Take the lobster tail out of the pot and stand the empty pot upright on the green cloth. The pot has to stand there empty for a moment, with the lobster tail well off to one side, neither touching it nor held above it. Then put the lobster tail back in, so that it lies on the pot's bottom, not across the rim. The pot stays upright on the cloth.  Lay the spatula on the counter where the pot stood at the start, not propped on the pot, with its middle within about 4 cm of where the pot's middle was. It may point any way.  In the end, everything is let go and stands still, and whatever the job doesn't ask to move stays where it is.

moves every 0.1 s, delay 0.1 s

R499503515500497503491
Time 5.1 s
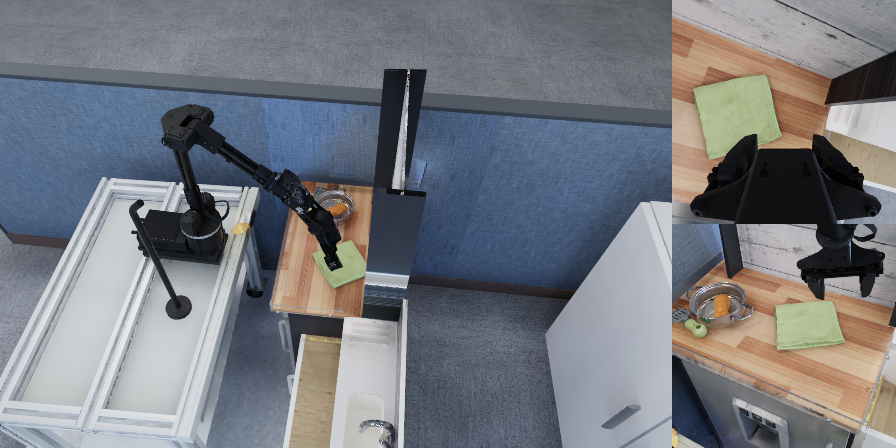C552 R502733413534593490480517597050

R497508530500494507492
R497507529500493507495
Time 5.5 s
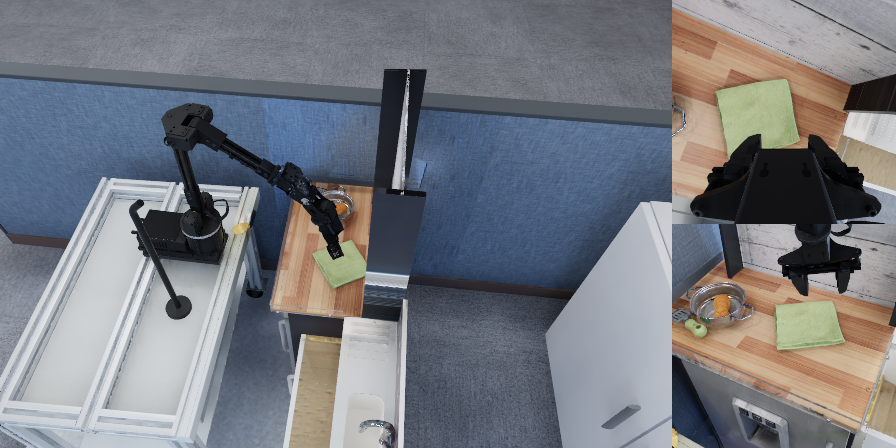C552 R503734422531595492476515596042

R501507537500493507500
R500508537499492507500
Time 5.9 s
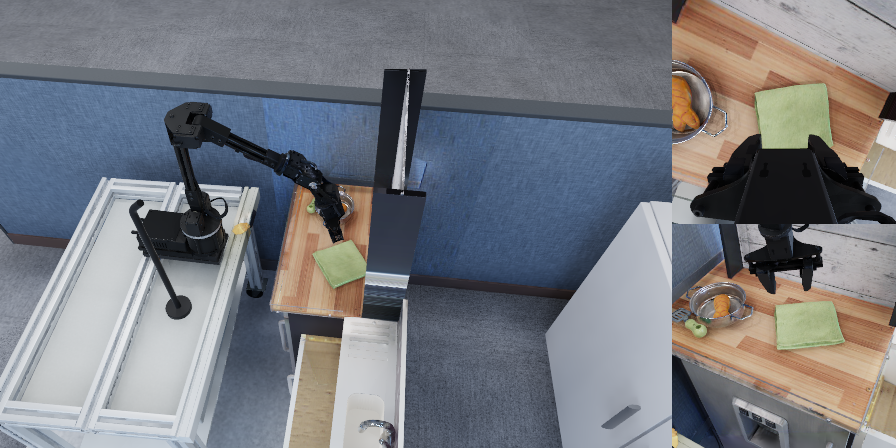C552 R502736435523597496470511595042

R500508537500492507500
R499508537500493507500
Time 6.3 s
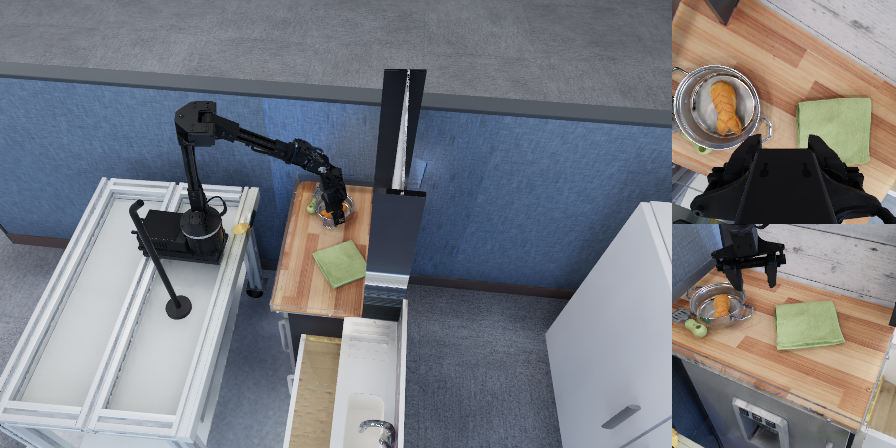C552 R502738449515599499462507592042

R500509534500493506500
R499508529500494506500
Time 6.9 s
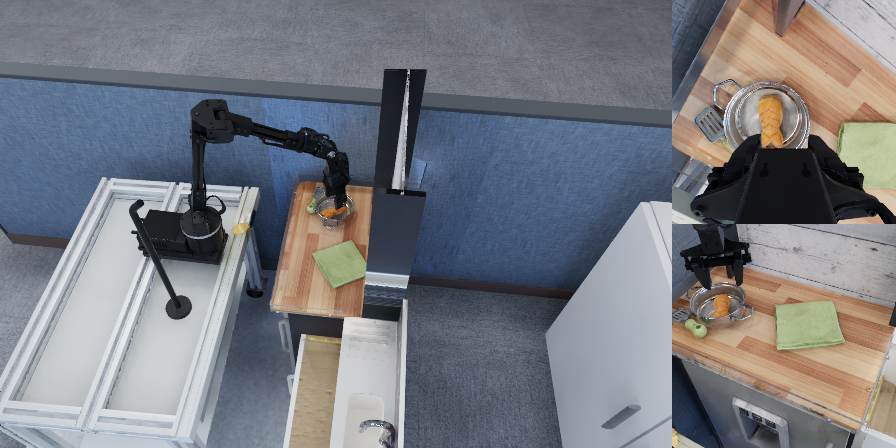C552 R502741463507600501453502588042

R499511508500497503500
R499509507500497502500
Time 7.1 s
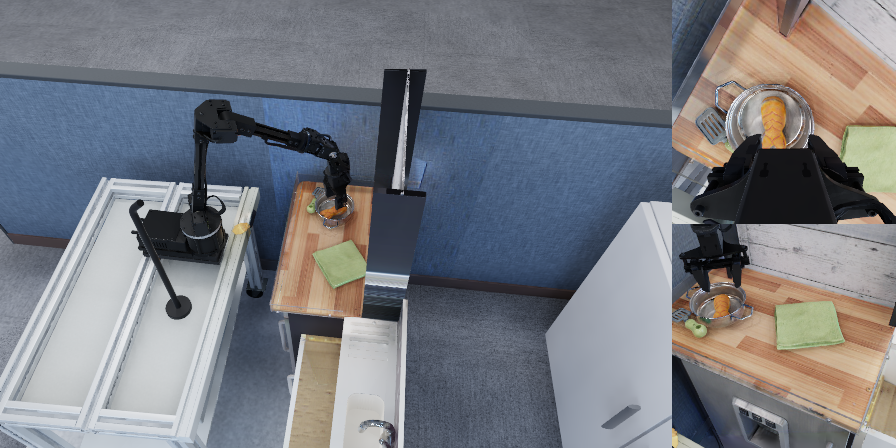C552 R502743464505600501453501588042

R500508507500497502500
R500508507500497502500
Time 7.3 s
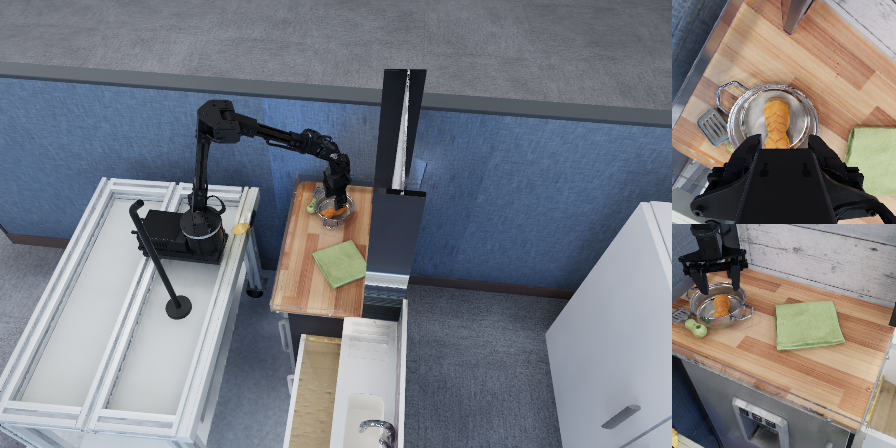C552 R502744465504600502452501588042

R500509507500497502500
R499508505499497501500
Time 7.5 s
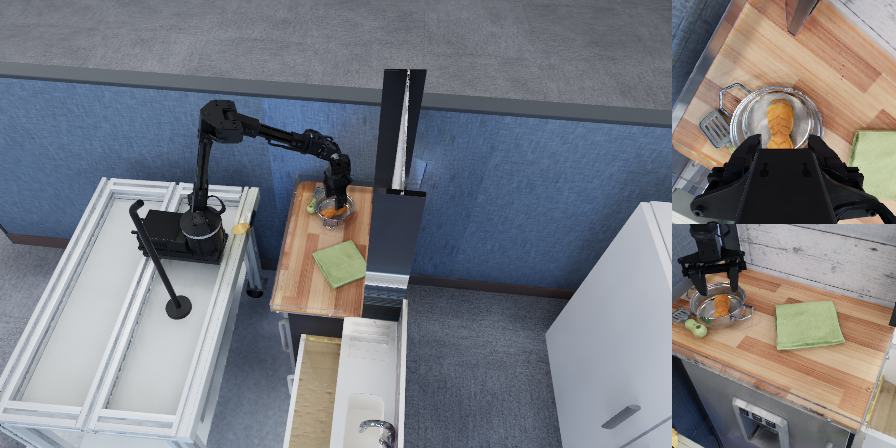C552 R502745466503600502452500588042

R499505504499497501500
R500502503
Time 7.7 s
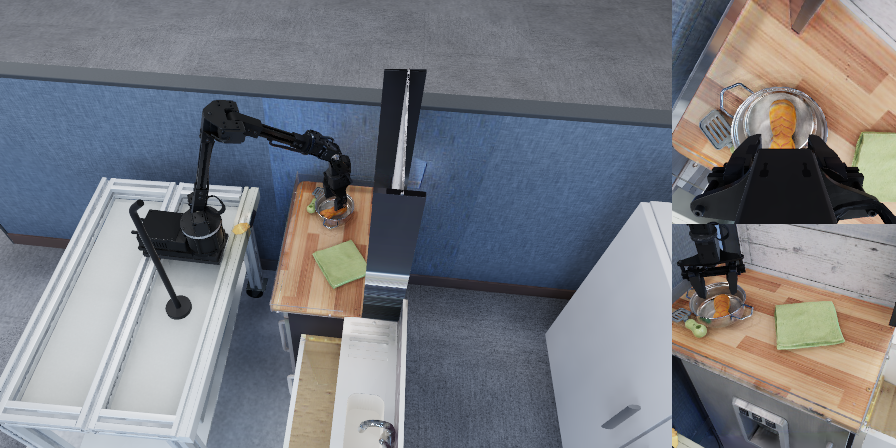C552 R502746466501600502451499587042

R500502502
R501501502
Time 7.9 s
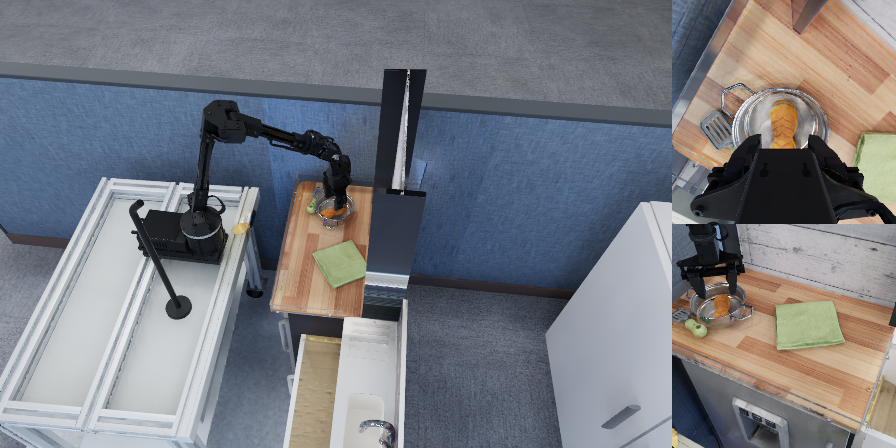C552 R502746467501600502451499587042

R500502502
hold
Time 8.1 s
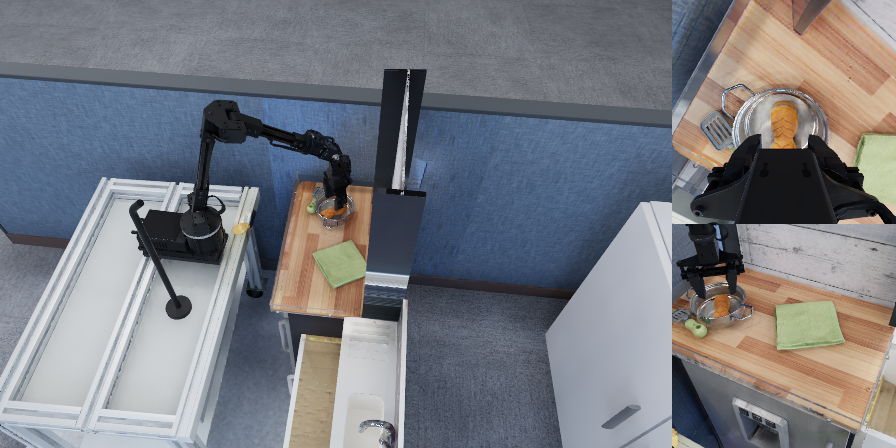C552 R502747467501600502451499587042

hold
hold
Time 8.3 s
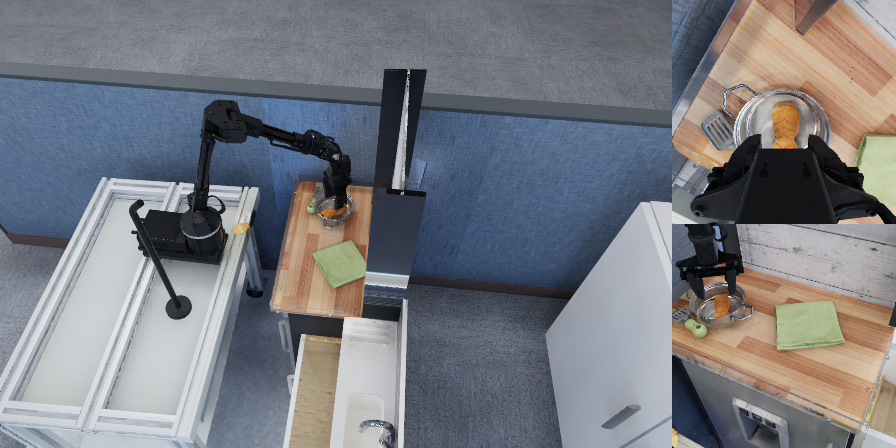C552 R502747467501600502450499587042

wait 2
R499509497
R499519494499501501500
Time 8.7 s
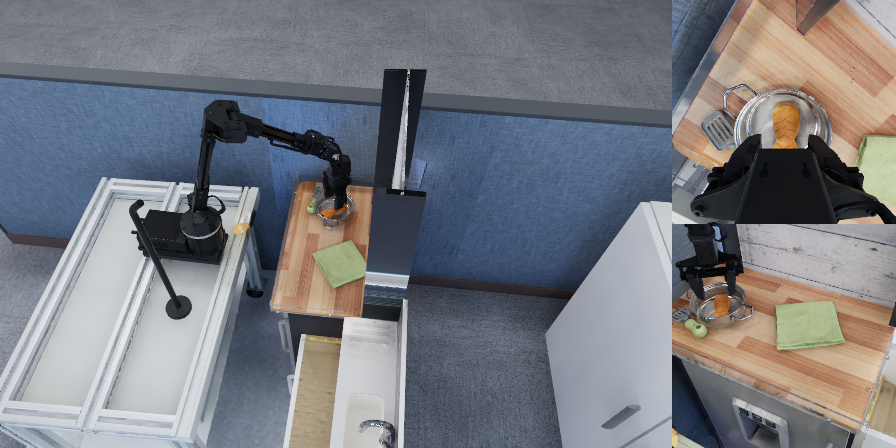C552 R502747467501600502450499586042

R499523494
R498525495499503502500
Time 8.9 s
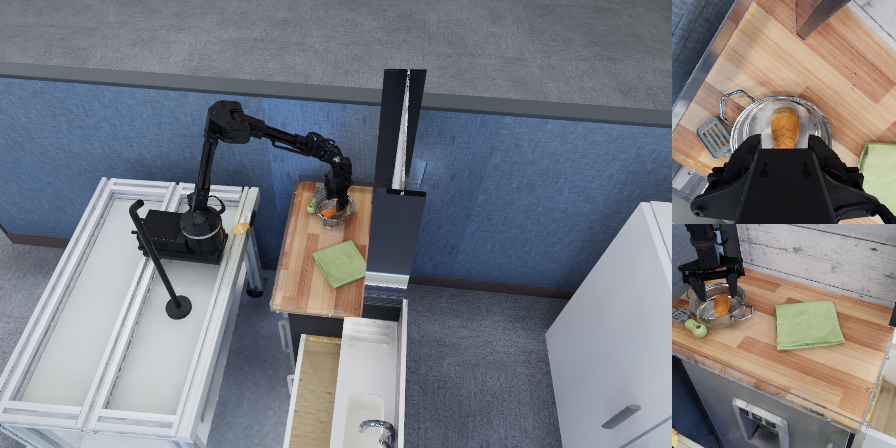C552 R503750467502600502449500586042

R497520496499502502500
R496516496
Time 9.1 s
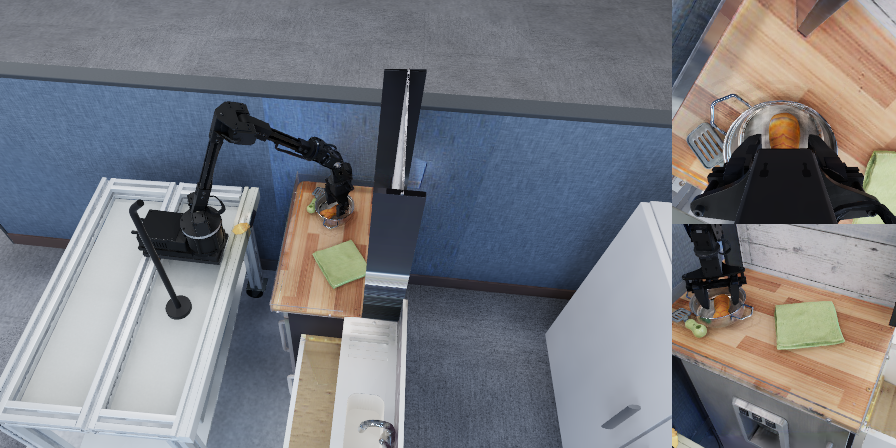C552 R503755467501600501449499586042

R497509496499501501460
R497505496499501501460
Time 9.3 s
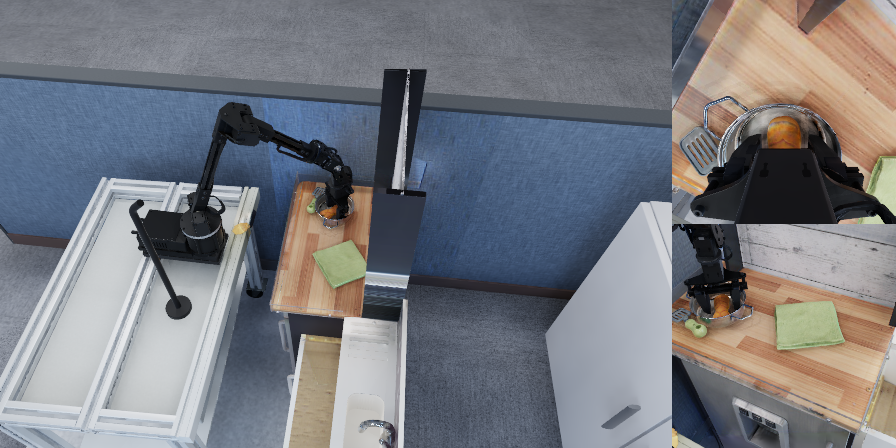C552 R503757467501600501450499586028

R497502496499501500472
R498502495499502500480
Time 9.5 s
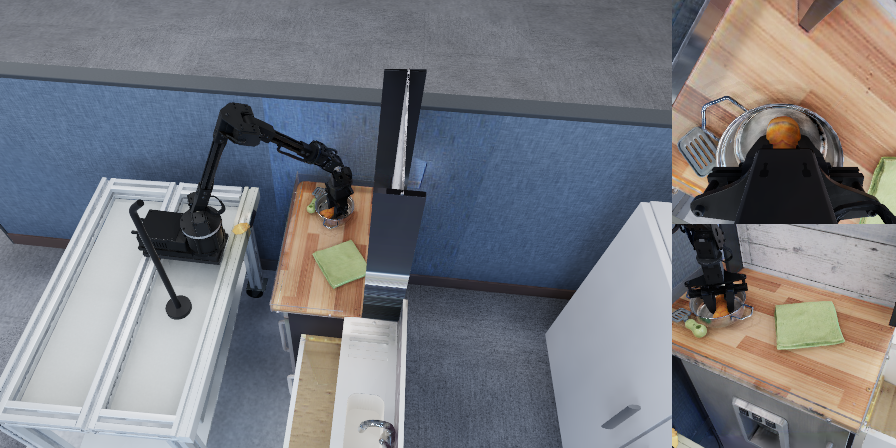C552 R503757467501600501449500586020

R498502496499502501480
R498501496499501501480
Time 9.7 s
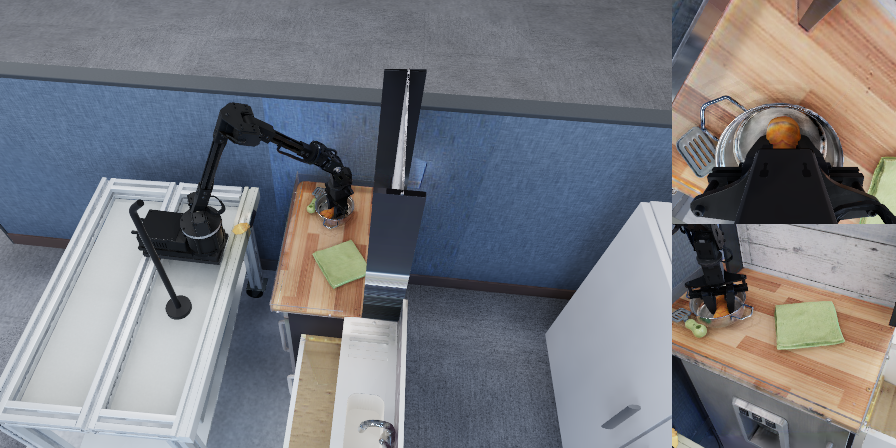C552 R503757467501600501450500586020

R500490498500501500490
R502478499
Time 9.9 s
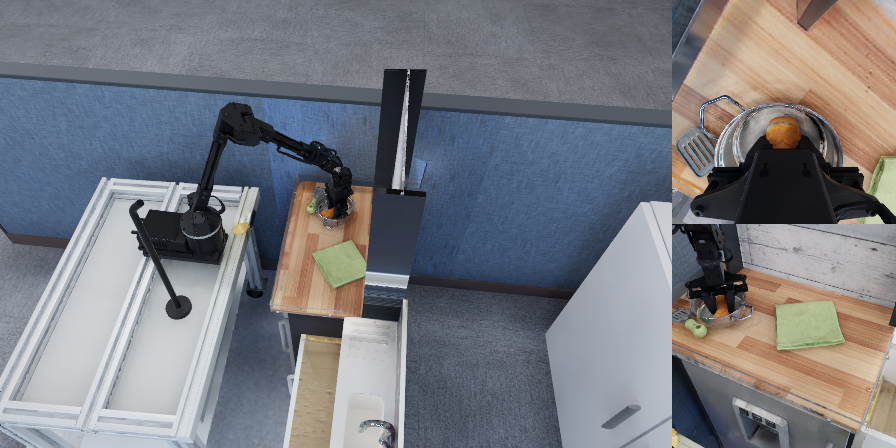C552 R503757467501600501450500586020

R502469500
R502464501
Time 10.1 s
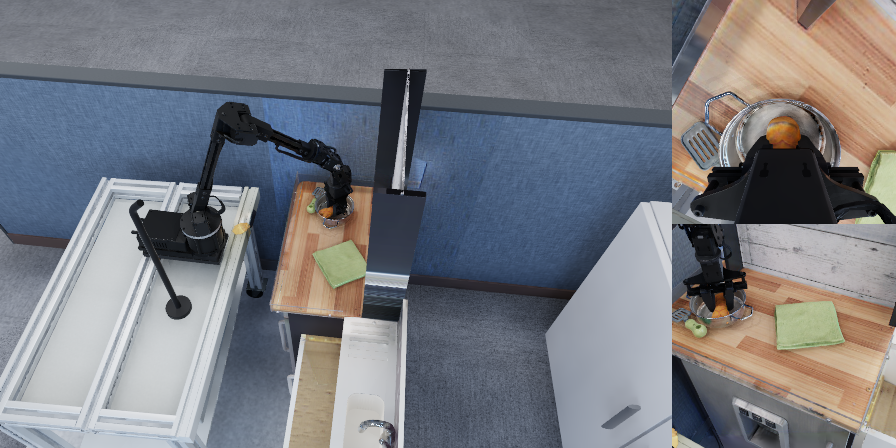C552 R502754467500600500450500586020

R505475501
R504488501
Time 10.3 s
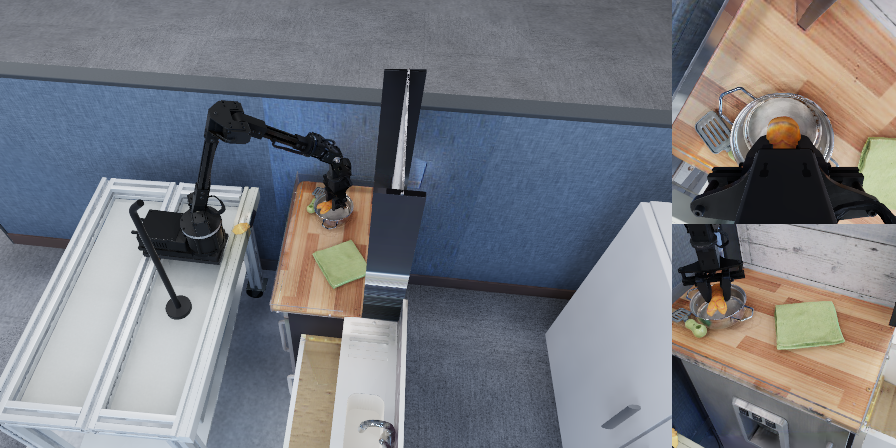C552 R502748467500600501450500586020

R502496499
R502497500
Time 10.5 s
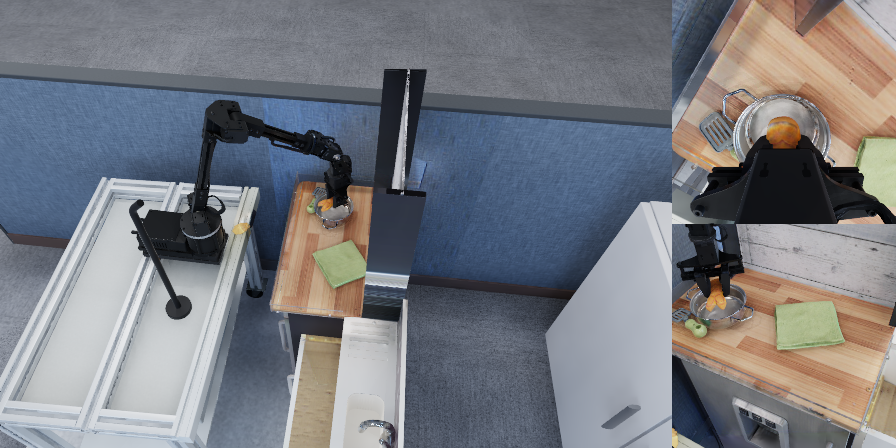C552 R502747467501600501450500586020

R502496500
R501497500
R502497500
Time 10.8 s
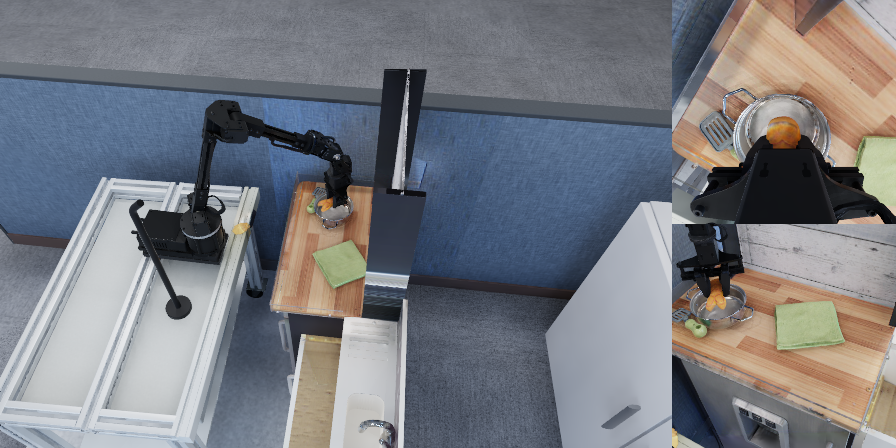C552 R502747467501600501450500587020

R501498499
R501498500
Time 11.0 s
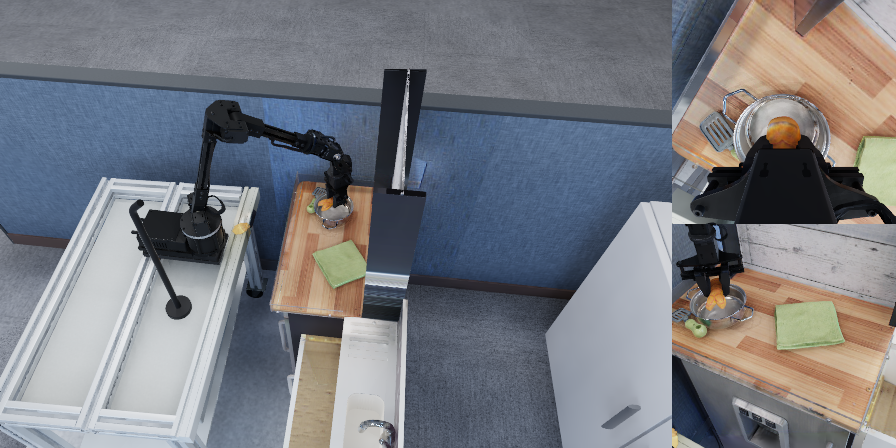C552 R502747467501600501450500587020

hold
hold
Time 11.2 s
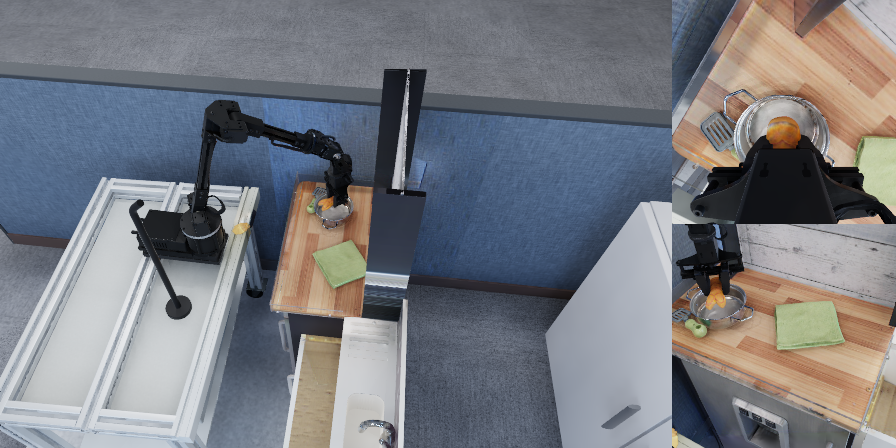C552 R502747467501600501450500587020

hold
R488501492500499500490
R476502483
R468502478
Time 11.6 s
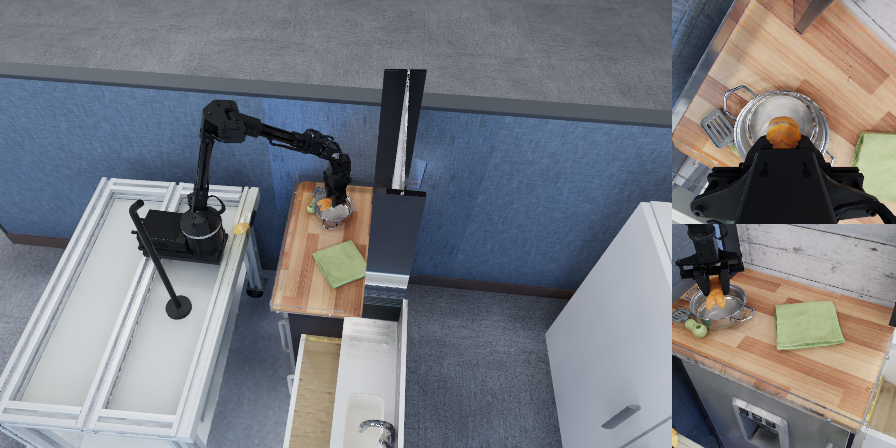C552 R498746464500600501450500587020

R467501478
R471500481
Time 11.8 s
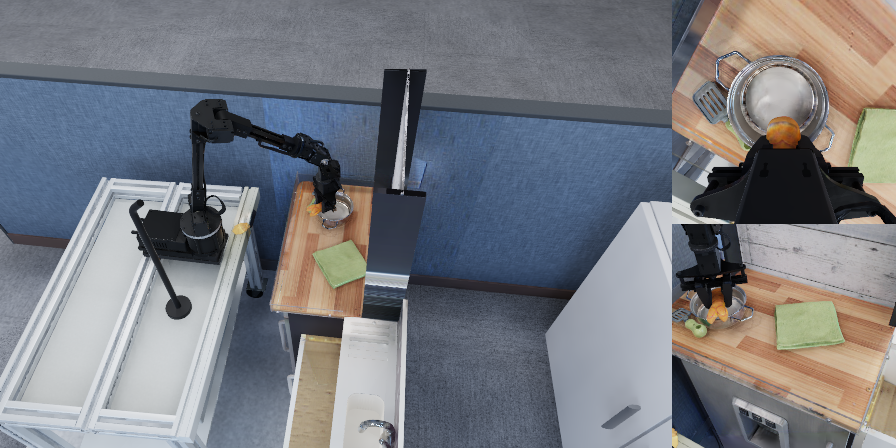C552 R493746461500600500450500587020

R478508485
R483516488
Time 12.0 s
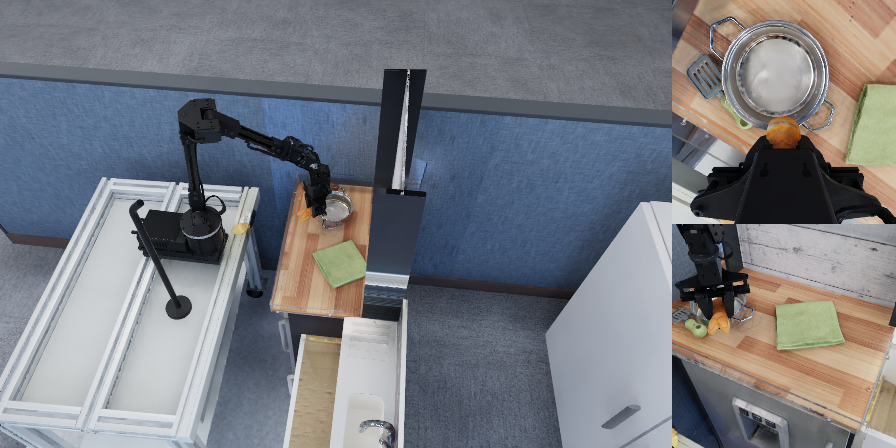C552 R489746457501600500450500587020

R484518490
R487513492
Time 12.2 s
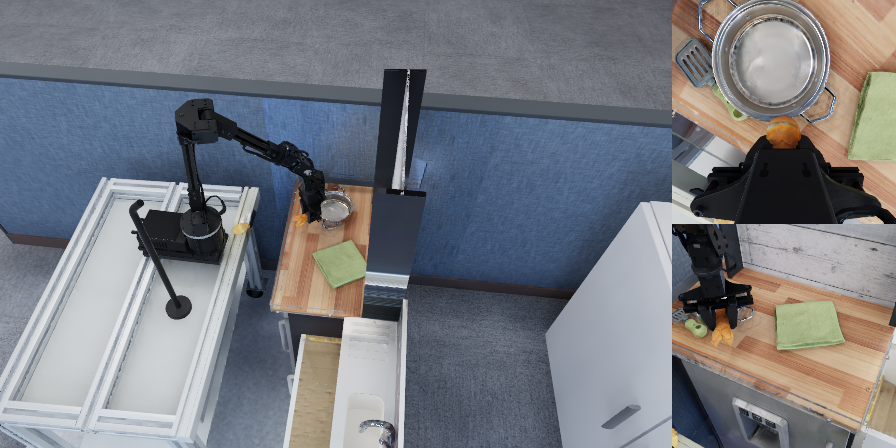C552 R485750455501600500450501587020

R493512496
R497512499
